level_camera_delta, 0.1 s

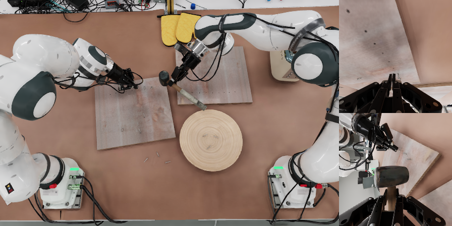R -17 907 495, -65 51 -57, 33 86 39, 25. L -207 980 521, 59 80 -14, 24 -1 97, 6. Camera 1034, -3 93 35, 100 3 0

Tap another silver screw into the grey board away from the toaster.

R500500500500500500476 L498510500500500500494
